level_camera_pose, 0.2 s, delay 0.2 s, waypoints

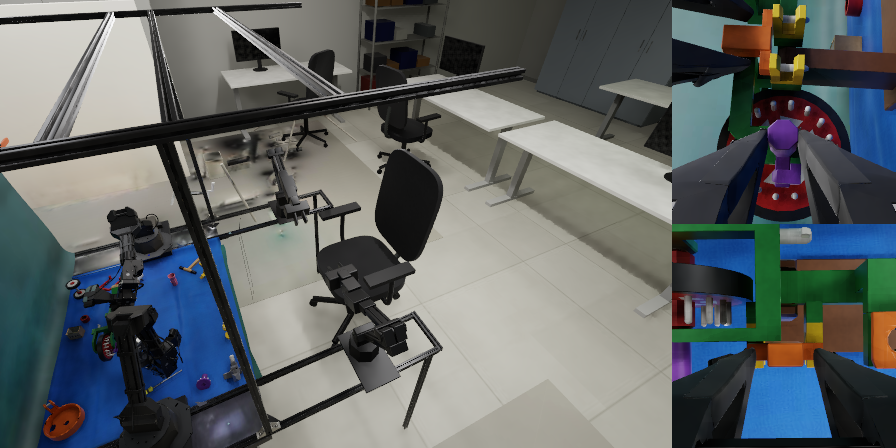R -797 1044 707, -47 87 -14, -31 -2 95, 31. L -750 1083 642, -89 -3 46, -1 100 5, 15. Camera 1182, 0 63 77, 100 0 0
R301761427453587486469498595031 L312771411411497546499600505015

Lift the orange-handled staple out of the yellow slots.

R301761427453587486469498595000 L313771410411497546499600504000
